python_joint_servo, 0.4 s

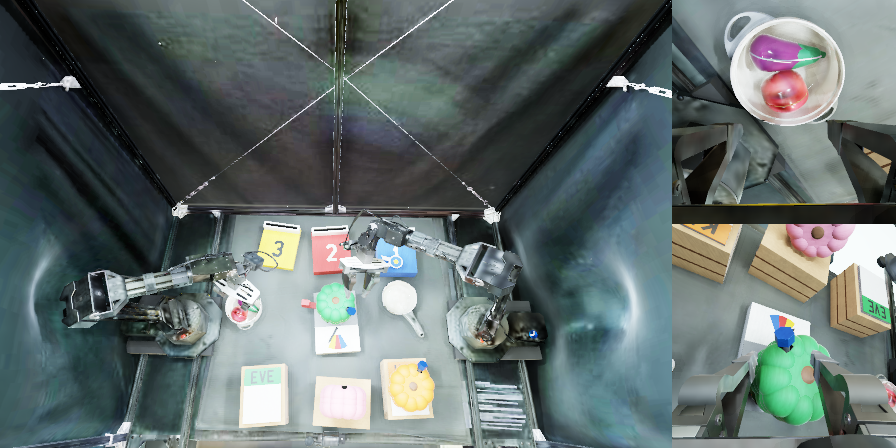R joints -33 14 6 45 84 27, 67 -63 181, -67 24 -71, -18 87 46, 49. L joints 25 -23 45 -6 75 -34, 51 301 125, -15 9 -98, -50 -87 -1, 65. Camera -227 4 1244, 44 0 -90, 1 -100 1
right.servo_j([-0.570, 0.245, 0.096, 0.782, 1.461, 0.463])
right.gripper.move(0.049)
left.servo_j([0.430, -0.404, 0.790, -0.101, 1.306, -0.599])
left.gripper.move(0.065)

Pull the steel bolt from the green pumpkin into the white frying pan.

right.servo_j([-0.539, 0.248, 0.115, 0.792, 1.422, 0.460])
right.gripper.move(0.048)
